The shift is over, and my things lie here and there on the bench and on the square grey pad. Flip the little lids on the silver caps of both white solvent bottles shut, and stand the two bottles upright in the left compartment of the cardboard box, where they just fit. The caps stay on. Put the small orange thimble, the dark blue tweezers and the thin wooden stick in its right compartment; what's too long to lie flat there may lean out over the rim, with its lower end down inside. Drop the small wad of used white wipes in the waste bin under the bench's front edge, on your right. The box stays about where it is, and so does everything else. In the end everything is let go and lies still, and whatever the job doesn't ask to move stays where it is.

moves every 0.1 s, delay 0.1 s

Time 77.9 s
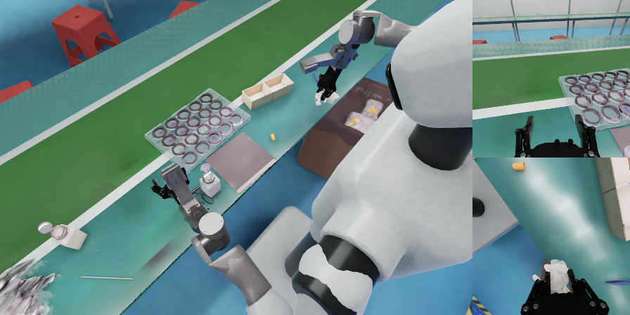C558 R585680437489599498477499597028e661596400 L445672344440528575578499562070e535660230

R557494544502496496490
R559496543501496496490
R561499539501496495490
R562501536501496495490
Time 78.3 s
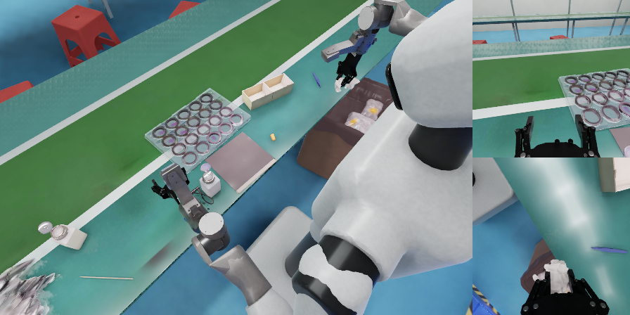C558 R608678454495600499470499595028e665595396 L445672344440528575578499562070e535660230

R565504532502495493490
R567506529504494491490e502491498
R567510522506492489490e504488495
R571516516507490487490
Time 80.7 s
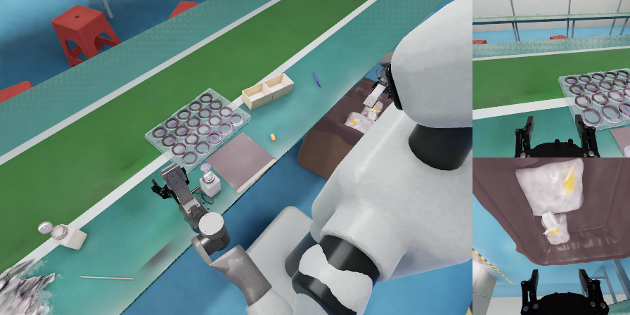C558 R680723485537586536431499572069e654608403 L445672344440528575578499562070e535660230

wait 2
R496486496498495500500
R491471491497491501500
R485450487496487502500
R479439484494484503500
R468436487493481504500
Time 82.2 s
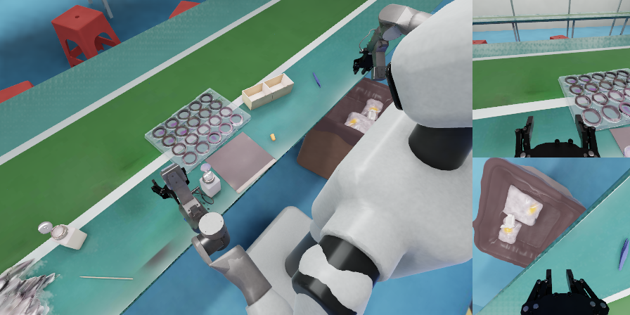C558 R632688481505597524400504505024e661595399 L445672344440528575578499562070e535660230

R426514520494483504500
R431518518496489504500
R437521516499496503500
R455519510
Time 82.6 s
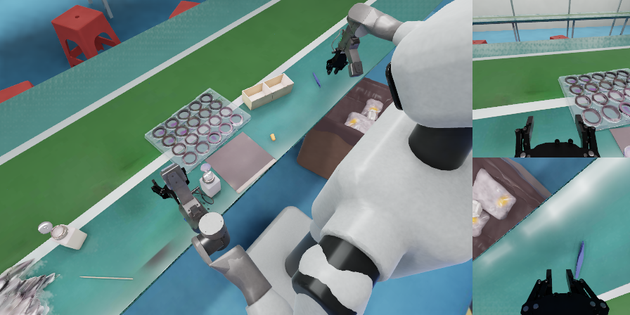C558 R606695487499598518401501486024e644610409 L445672344440528575578499562070e535660230

R469515507
R486507504
R493502501
hold
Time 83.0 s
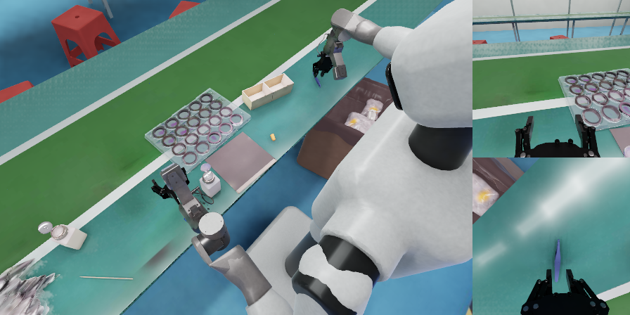C558 R596700490498598517401500485024e634615412 L445672344440528575578499562070e535660230

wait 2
R500508500
R501515500
R502518498
R502517498
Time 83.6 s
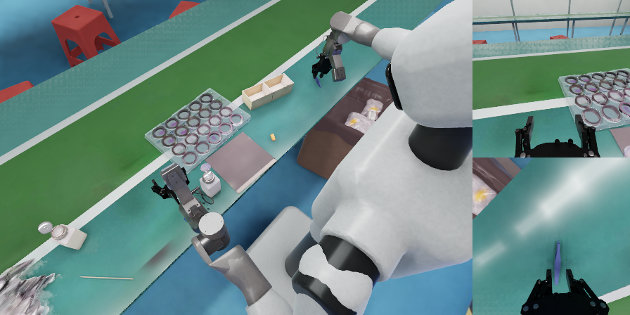C558 R596703490497598518401500485024e633616412 L445672344440528575578499562070e535660230

R501512498499500500493
R501507498499500500493
R501503499499500500478
R500502499500500500481e499496502
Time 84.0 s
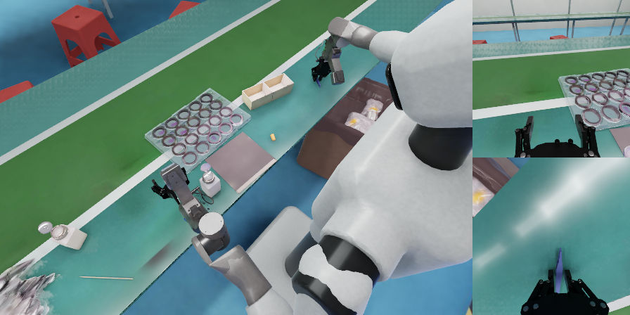C558 R596707490497598517401500485014e632617412 L445672344440528575578499562070e535660230

R500501499500500500491e500495502
R500501499500499499492
R500501499500500499492
hold
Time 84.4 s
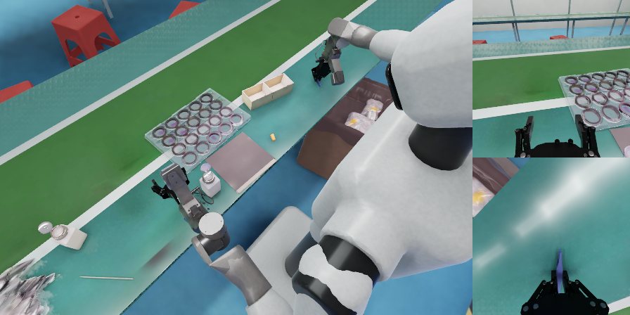C558 R596707490497598518401500485009e631616412 L445672344440528575578499562070e535660230

hold
hold
hold
R498485498
R496469498
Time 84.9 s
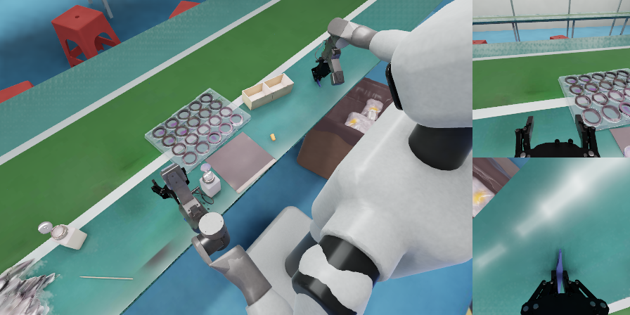C558 R596706489498598517401501486009e632616412 L445672344440528575578499562070e535660230

R480463496500509501492
R465466491501519501492
R445473483501522502492
R436477479500523502492
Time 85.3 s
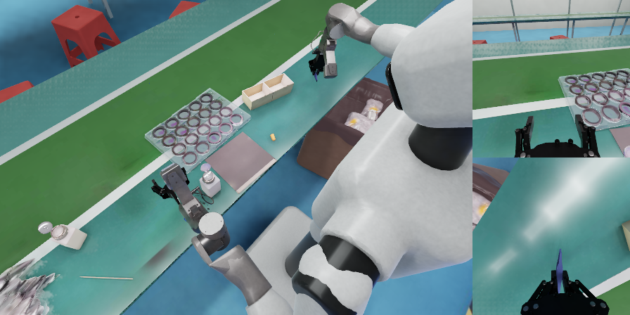C558 R588695486502598517400501505009e632614413 L445672344440528575578499562070e535660230

R430484476500521502492
R429490477500519501492
R434496478500514501492e457484509
R444496484502511499492
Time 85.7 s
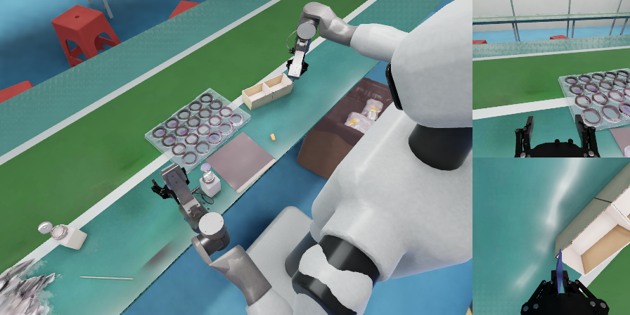C558 R561691475506599515407500536009e619614415 L445672344440528575578499562070e535660230

R460497490502509500492
R471498492501506500492
R488499498500503500492
R495498500
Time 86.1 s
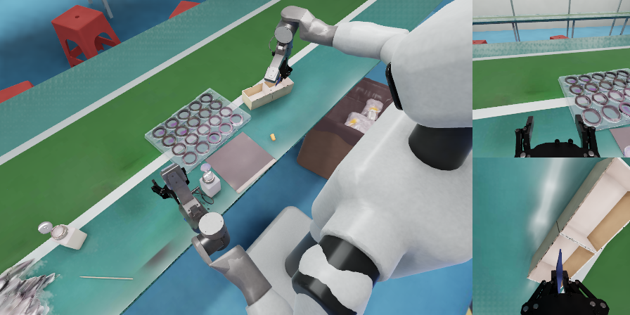C558 R547691471508599515411500546009e608611416 L445672344440528575578499562070e535660230

R500498502
R500498502
R500498502
R500498501
R500498501
R500498501
R500498502
R500498502
hold
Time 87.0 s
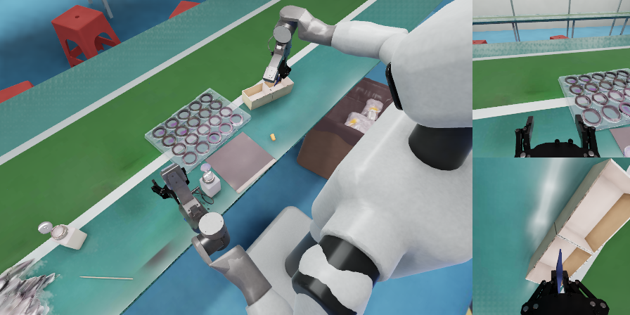C558 R546690471508599515411500546009e607611416 L445672344440528575578499562070e535660230

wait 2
R500510502
R501521503
R502528501
R503528500
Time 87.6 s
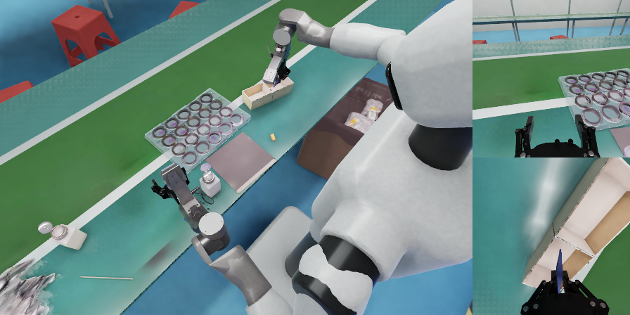C558 R546694472507599516411499546009e605612416 L445672344440528575578499562070e535660230

R502523499e492501499
R502519499e493499499
R502508502
R500502501
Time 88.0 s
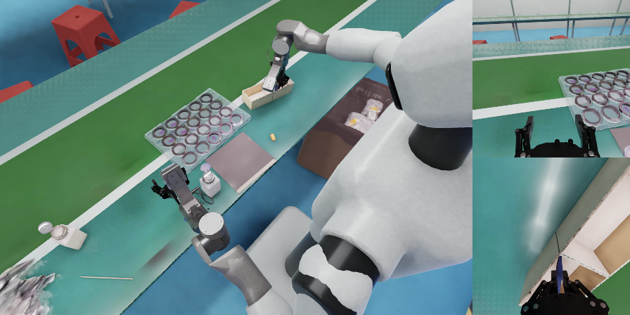C558 R547703472508599515411500546009e603613415 L445672344440528575578499562070e535660230

hold
hold
R499500500500500500514
R499500500500500500507
hold
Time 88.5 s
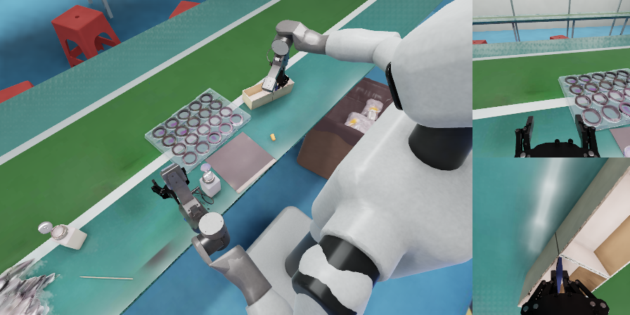C558 R547703472508599515411500546013e602613415 L445672344440528575578499562070e535660230

hold
hold
hold
R500485500
R500469500
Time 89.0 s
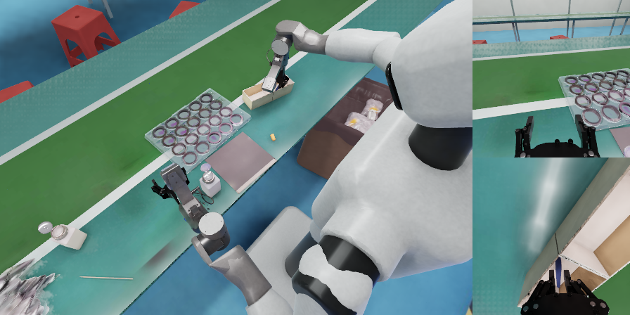C558 R547702472508599515411500546016e603613415 L445672344440528575578499562070e535660230

R498463493500498501500
R496465485500495501500
R493479464499488501500e524482504
R491491447499482501500e525484503
